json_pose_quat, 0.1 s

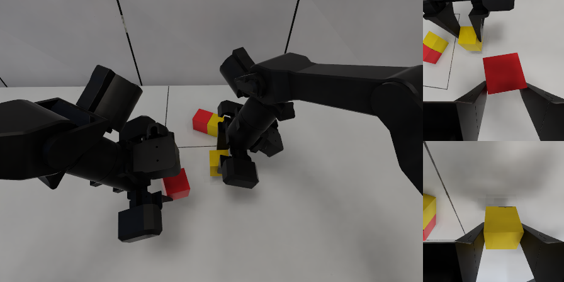R 397 -25 58, 0 40 -92, -100 -2 -1, 36. L 306 75 119, 21 -44 -87, -98 -13 -18, 38. Camera 73 -5 538, 62 0 -79, -2 -100 -1
{"right": {"position": [0.397, -0.025, 0.058], "rotation": [0.144, -0.700, 0.684, 0.142], "gripper": 0.036}, "left": {"position": [0.306, 0.075, 0.119], "rotation": [0.094, 0.713, -0.653, 0.237], "gripper": 0.038}}

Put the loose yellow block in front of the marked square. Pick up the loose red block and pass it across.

{"right": {"position": [0.399, -0.020, 0.058], "rotation": [0.147, -0.692, 0.691, 0.147], "gripper": 0.000}, "left": {"position": [0.310, 0.064, 0.125], "rotation": [0.106, 0.652, -0.707, 0.251], "gripper": 0.000}}
